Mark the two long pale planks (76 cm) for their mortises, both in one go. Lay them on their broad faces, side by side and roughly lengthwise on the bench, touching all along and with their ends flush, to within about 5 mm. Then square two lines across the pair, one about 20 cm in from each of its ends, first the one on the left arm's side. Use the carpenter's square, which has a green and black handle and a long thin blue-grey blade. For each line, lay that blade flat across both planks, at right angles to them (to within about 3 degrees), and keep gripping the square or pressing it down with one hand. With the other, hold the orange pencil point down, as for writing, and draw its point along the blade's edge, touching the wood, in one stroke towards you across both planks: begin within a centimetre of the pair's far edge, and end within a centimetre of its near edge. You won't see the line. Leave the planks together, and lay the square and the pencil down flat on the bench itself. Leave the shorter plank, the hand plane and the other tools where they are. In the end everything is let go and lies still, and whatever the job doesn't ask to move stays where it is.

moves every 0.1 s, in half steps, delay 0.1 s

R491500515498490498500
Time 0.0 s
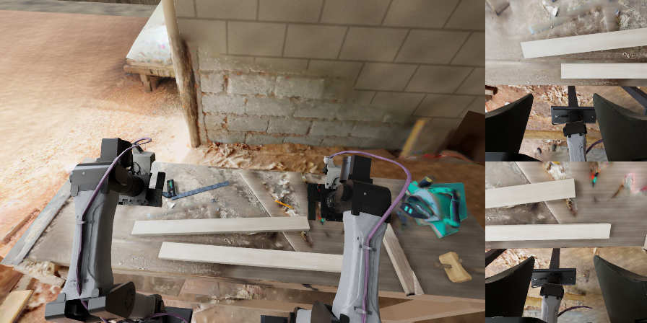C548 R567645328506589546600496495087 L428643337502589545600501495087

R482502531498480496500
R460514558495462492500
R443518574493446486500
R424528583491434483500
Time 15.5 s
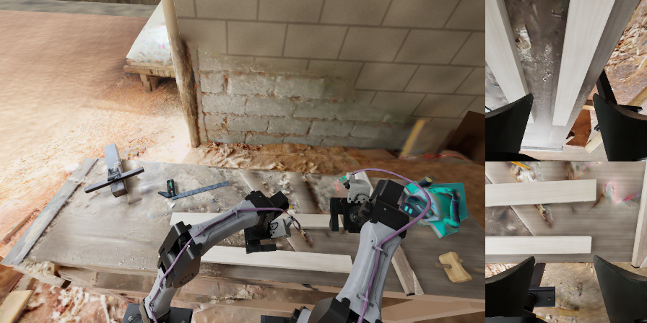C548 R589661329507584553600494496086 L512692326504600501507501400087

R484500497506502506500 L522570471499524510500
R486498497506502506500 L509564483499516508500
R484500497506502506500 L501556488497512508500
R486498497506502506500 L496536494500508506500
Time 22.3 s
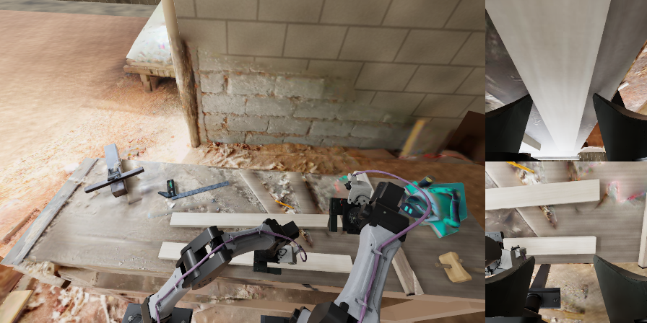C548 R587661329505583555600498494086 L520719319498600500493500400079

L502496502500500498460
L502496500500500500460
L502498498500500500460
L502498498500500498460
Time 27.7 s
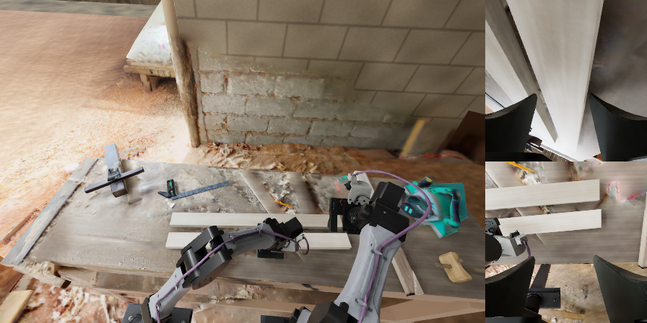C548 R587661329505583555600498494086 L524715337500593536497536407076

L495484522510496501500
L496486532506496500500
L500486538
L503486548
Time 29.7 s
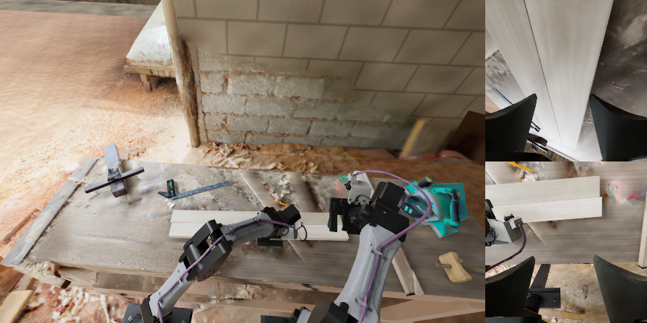C548 R587661329505583555600498494086 L524712348500592538498538408077

L497502518506498502500
L497502514506498502500
L497502510
L497502508
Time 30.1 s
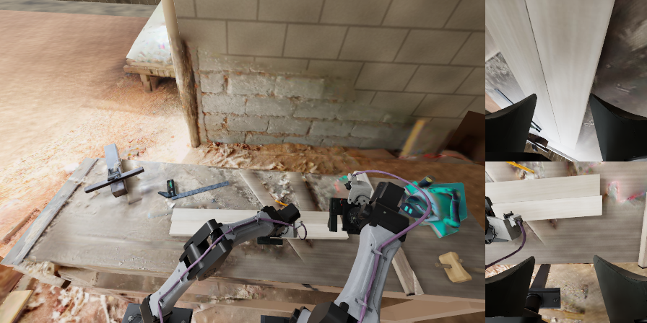C548 R587661329505583555600498494086 L524712349500592539498539408077

L497502508
L495502510
L495502508
L496500504
L498500502
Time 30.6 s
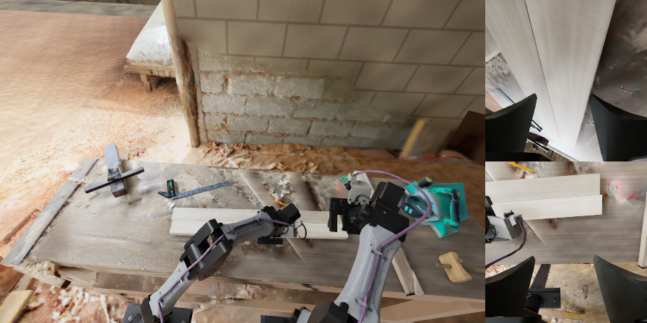C548 R587661329505583555600498494086 L524713350500592540498540408077

L496500502
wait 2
L496500502
hold
L497500482
L498500462
L507442456505500492500
L515380451507500482500
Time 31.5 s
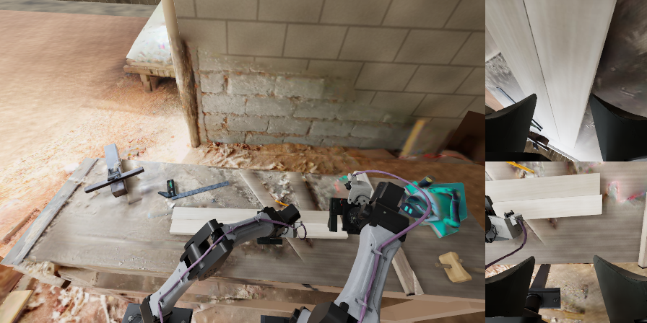C548 R587661329505583555600498494086 L523713351498591542498542409077

L513350457505500480500
L514346463503502478500
L478390495495502486484
L437438516486502497484
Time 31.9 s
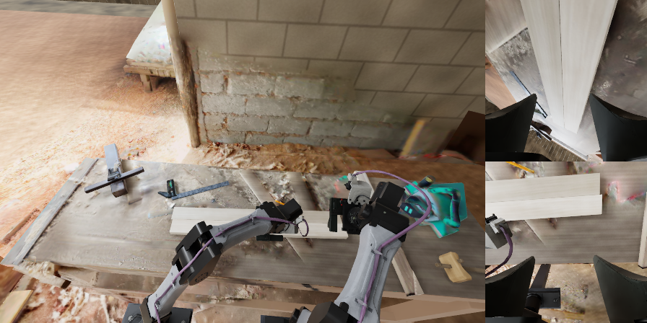C548 R587661329505583555600498494086 L521697349499589546500546411073

L399472536480504505491
L381484548476504504500
L373486536472510502500
L374488524470514500500
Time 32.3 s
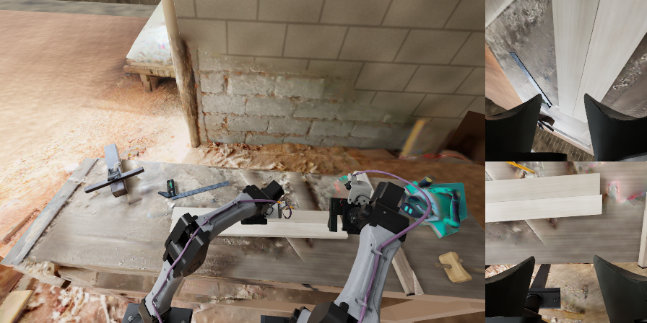C548 R587661329505583555600498494086 L502694361491591540502541409061

L377490512470516496500
L377490506470518492500
L378490494471518490500
L379490488471518486500
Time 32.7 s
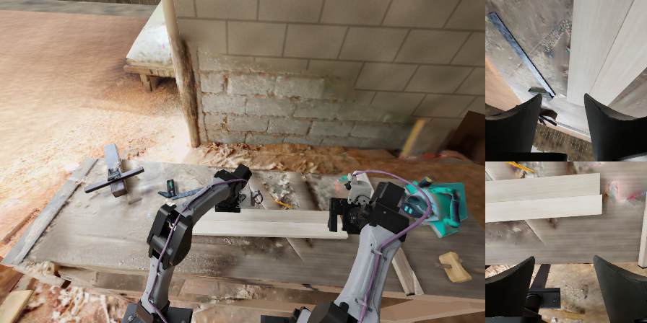C548 R587661329505583555600498494086 L475694370486595529502530405061

L381490478473518482500
L384490472475518478500
L386492463477518476500
L391492455480518475500
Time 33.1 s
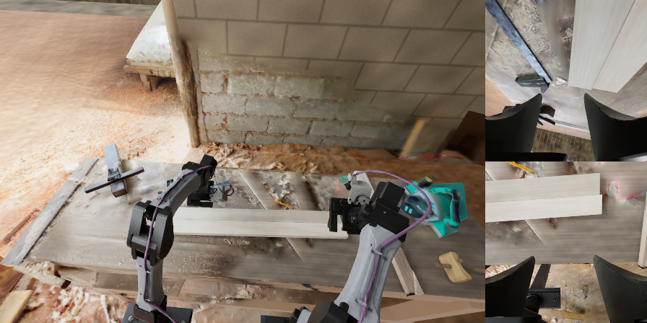C548 R587661329505583555600498494086 L447694372487598518503518402061

L405502448480518471500
L415510444482518469500
L445534446484518469500
L467552452486518469500
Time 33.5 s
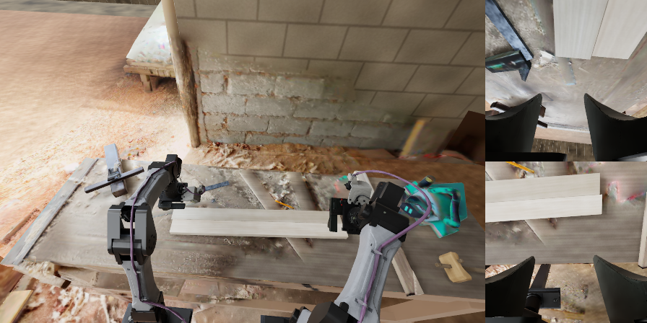C548 R587661329505583555600498494086 L422697367493599507504508400061

L499562460490516471500
L516566473494514474500
L532572474494512476500
L538578474491508477500
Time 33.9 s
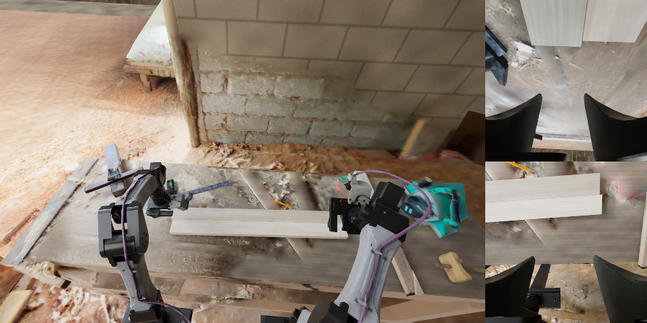C548 R587661329505583555600498494086 L413706364498600505500505400061

L542570471489506477500
L544556471491504479500
L544534475493504480500
L543520479493504482500
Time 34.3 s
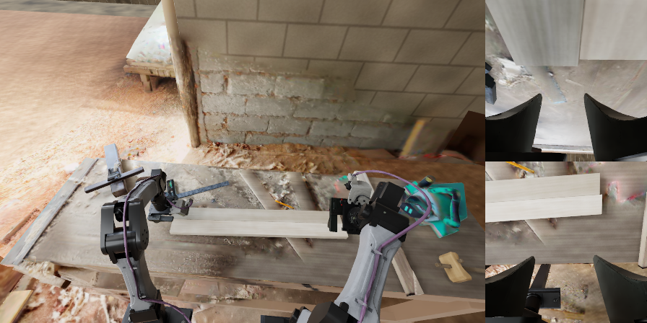C548 R587661329505583555600498494086 L413715362500600503498503400061

L541514481493502482500
L541514481495502482500
L541512481495502482500
L541512481495502482500
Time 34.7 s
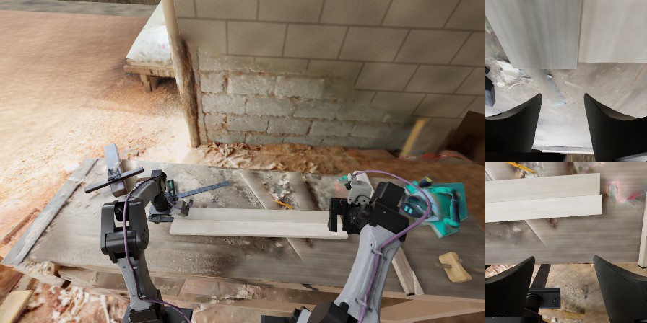C548 R587661329505583555600498494086 L413715362500600503498503400061

L541512481495502482500
L541512481495502482500
L541512481495502482500
L541512481495502482500
L537508486497502484500
L531502492499502488500
L522498497501500492500
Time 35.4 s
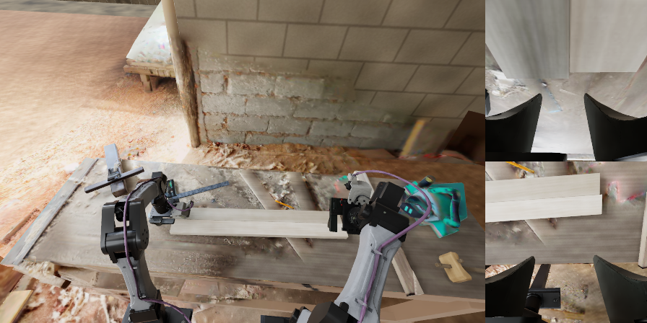C548 R587661329505583555600498494086 L415717360505600501498501400061

L516496497500500494500
L514496499
L514494499
L514494499
L514496499
L514494499
L514494499
L514494499
L514494499
L512496499
L512494499
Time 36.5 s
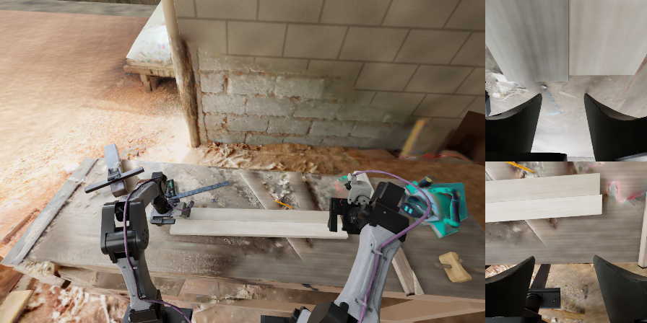C548 R587661329505583555600498494086 L416718360506600501498501400061

L510494499
L508494499
L508494499
L518494499
L526494500
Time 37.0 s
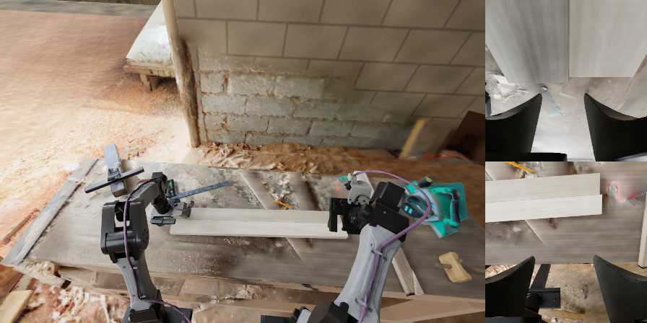C548 R587661329505583555600498494086 L417718360507600501498501400061

L532494500
L530492502
L530490504
L528488504
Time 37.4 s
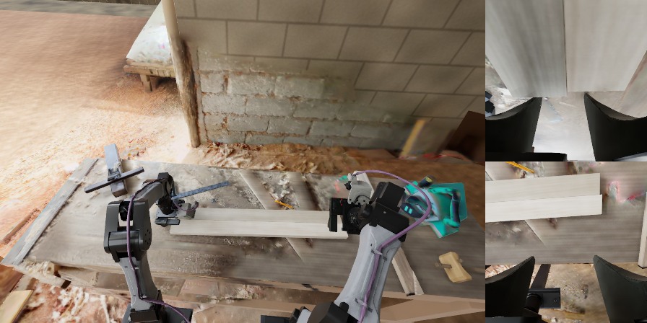C548 R587661329505583555600498494086 L422718360508600500496500400061

L530488504504498498495
L534490504504500498495
L538492504502500498493
L540492503
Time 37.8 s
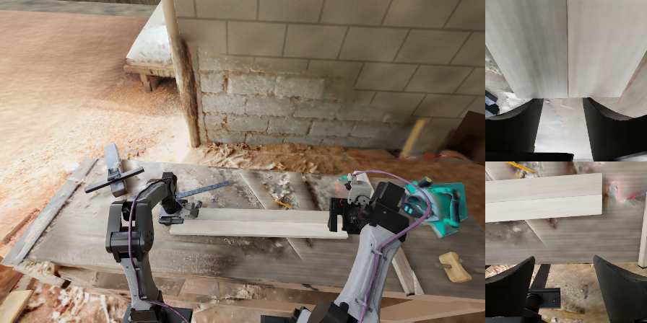C548 R587661329505583555600498494086 L425717360507600500497500400056

L542494503502500496494
L546496505502500494500
L542498505503500492500
L536498502503500490500
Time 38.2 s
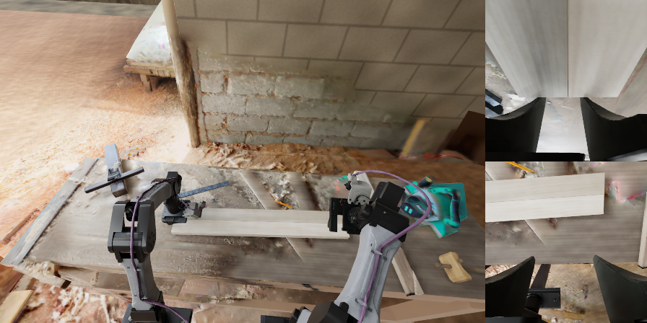C548 R587661329505583555600498494086 L427717360503600500498500400050

L530500502501500490500
L530500500501502490500
L528500502501502490500
L528500502501502488500
L530500504503502488500
L530500504503502490500
L528500502501502490500
L528500500501502490500
L528500502501502488500
L528500502501502488500
L530500504503502490500
L530500504503502490500
L528500502501502490500
L528500500501502490500
L528500502501502488500
L528500502501502488500
L528500504501502488500
L528502504503502490500
L528500504503502490500
L528500502501502490500
L528502500501502490500
L528500502501502488500
L528502502501502488500
L510496503501502490500
L492492503501502490500
L485440521511502491500
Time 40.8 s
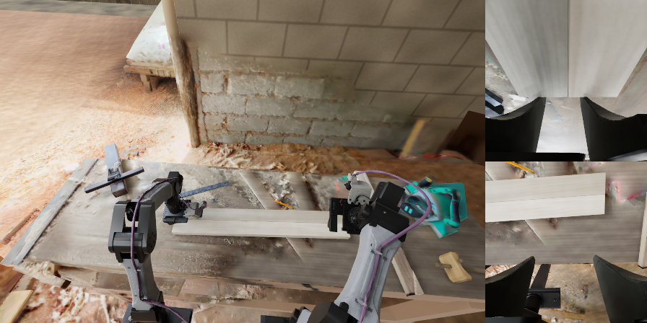C548 R587661329505583555600498494086 L428716360503600500498500400050

L482388537521504491500
L479350549528500496500
L477332545530498498500
L475382544522476499525
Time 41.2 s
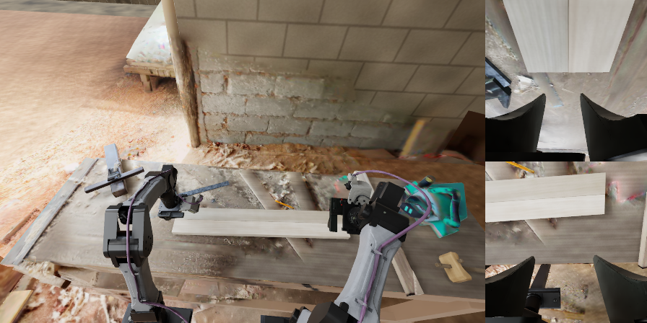C548 R587661329505583555600498494086 L427703361507600502498502400050

L470434554516454501525
L468476560512432499514
L466504558506418498500
L466514556504412496500
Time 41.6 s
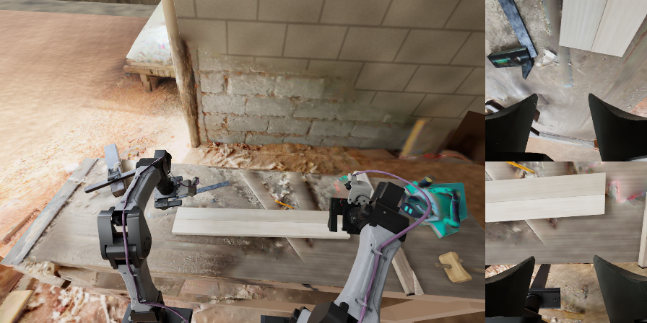C548 R587661329505583555600498494086 L424691368507599513517512402074

L466510558508408499500
L466504562512406497500
L466500564514406497500
L466502564516406495500
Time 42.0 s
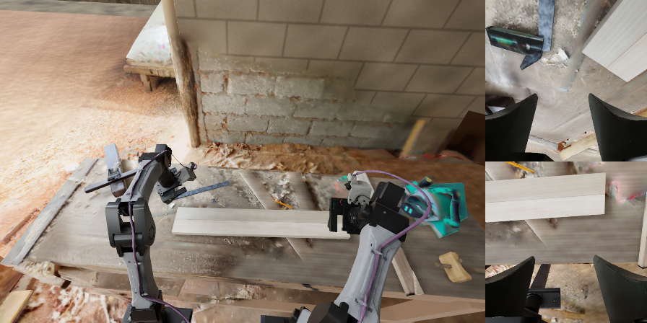C548 R587661329505583555600498494086 L422693376504598517556512418074

L466504564516406493500
L468504564519406491500
L468504566521406491500
L470508564519406489500
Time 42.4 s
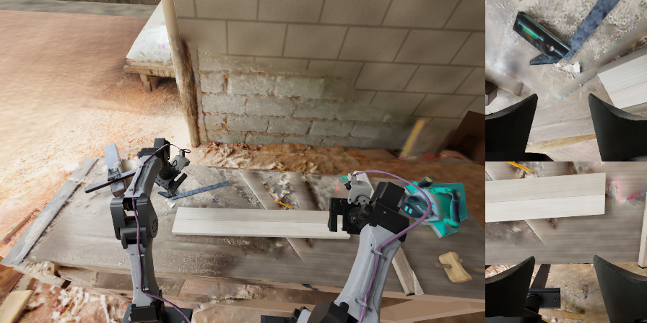C548 R587661329505583555600498494086 L420693385499597525585514450074

L470510564519406487500
L470514562519408485500
L468516562521410485500
L470520560519418487500
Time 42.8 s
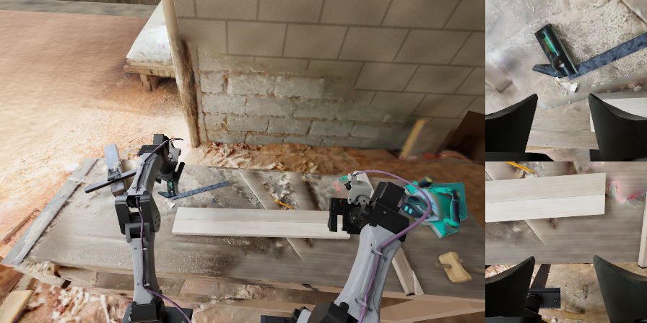C548 R587661329505583555600498494086 L420695394495595532599508490074

L470526558517426489500
L468542556513442491500
L466554554510452495500
L467554544506466498500
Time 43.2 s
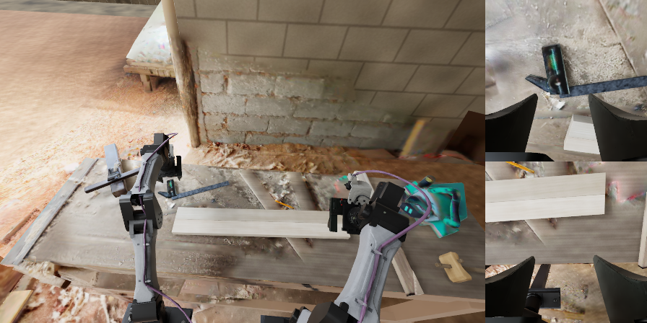C548 R587661329505583555600498494086 L419699401492593536598500522074

L468546534504476502500
L470526524506484504500
L471508520506488506500
L471502512504490506500
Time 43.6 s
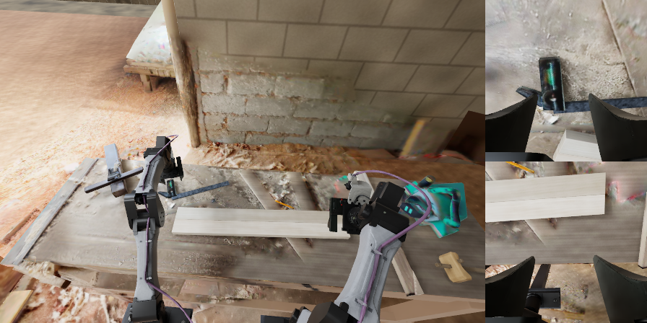C548 R587661329505583555600498494086 L419706405491593536595497530074

L469504508501492508500
L469506508501492508500
L469506508501492508500
L471506508501492508500
L471506508502492506500
L471506508502492506500
L471506508502494506500
L471506508502494506500
L471506508502494506500
L471506508502494506500
L471506508502494506500
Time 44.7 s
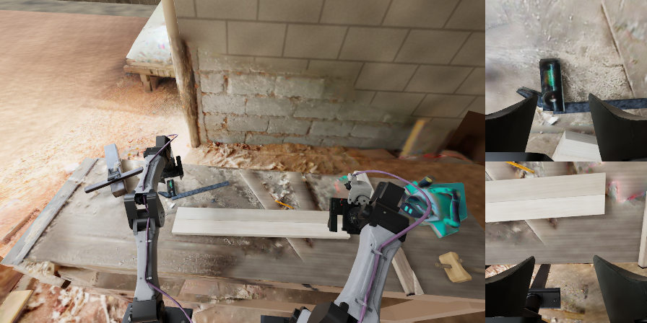C548 R587661329505583555600498494086 L418706406491593537595497531074

L476508504502494506500
L484506503500496506500
L494504502
L498504500
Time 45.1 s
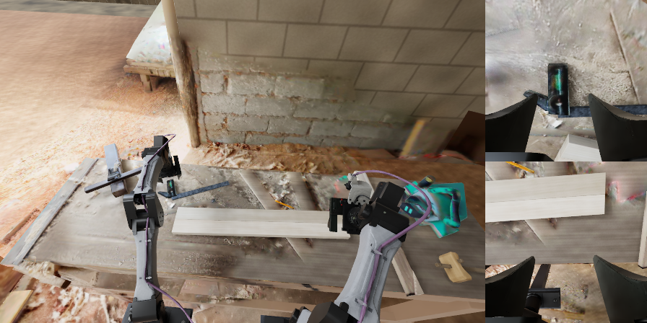C548 R587661329505583555600498494086 L415706407488592537594499533074

L500504500
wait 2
L500508498
L500514496498498500500
L499520492
L499526486494498500500
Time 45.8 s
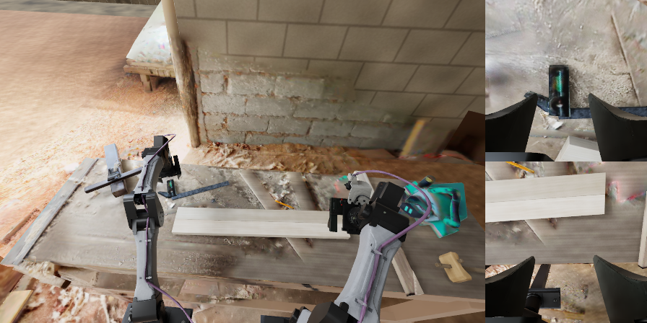C548 R587661329505583555600498494086 L415706407487592538594500533074

L499524482492498499500
L499516486
L499514488
L497516486496496500500
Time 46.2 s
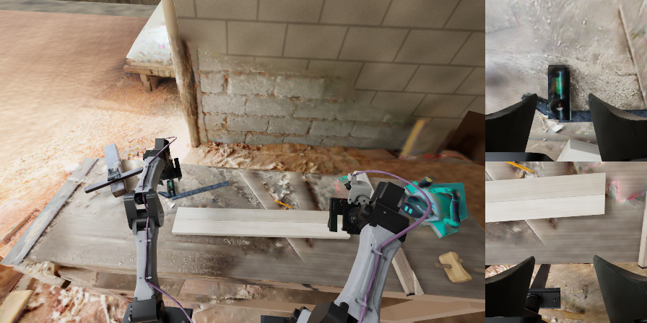C548 R587661329505583555600498494086 L415711406487593535594500533074

L493506491
L490506493
L492504493
L495506492
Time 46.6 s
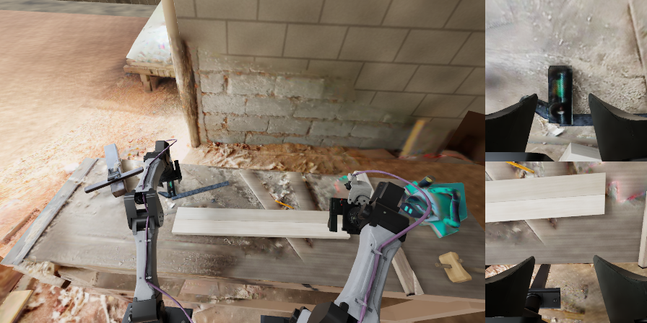C548 R587661329505583555600498494086 L414713405487593534594501534074

L496508494500496500500
L497508492
L497510492
L497512492
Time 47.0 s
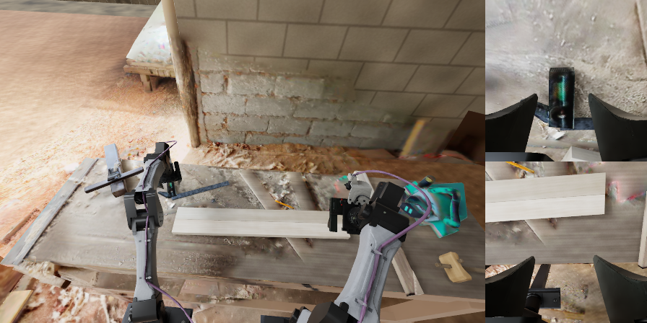C548 R587661329505583555600498494086 L414716405487593534594500535074

L497508492
L499506492
L498508494
L500500500500500500500
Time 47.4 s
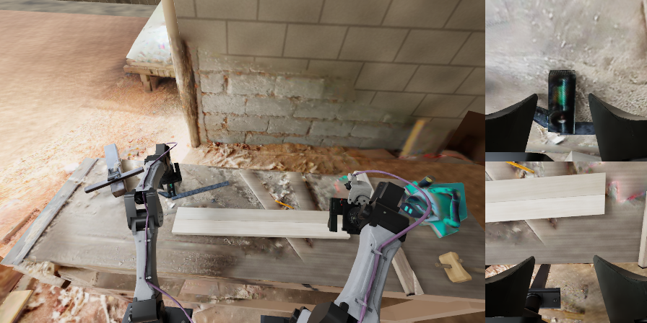C548 R587661329505583555600498494086 L414718405487593534594500535074

L500500500
hold
hold
hold
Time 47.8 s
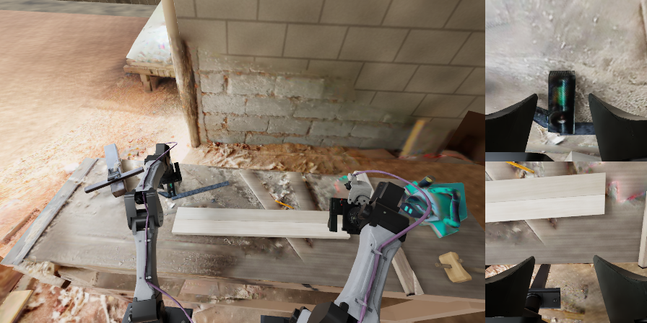C548 R587661329505583555600498494086 L414717405487593534594500535074

hold
L500502500502500500460
L500500500502500500460
L500502498500500500460
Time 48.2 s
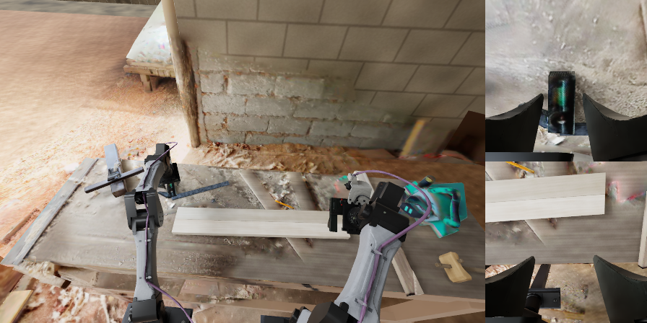C548 R587661329505583555600498494086 L414717406487593535594500535047

L502502494498500500464
L502502494498500500464
L500502494498500500464
L500460506508500501490
